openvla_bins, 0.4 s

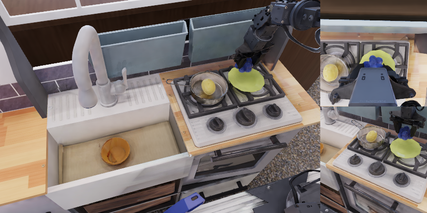R 221 -117 585, -5 42 90, 96 -23 16, 38. Camera 482, 1 -60 -80

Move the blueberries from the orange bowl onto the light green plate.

134 126 131 128 130 130 71
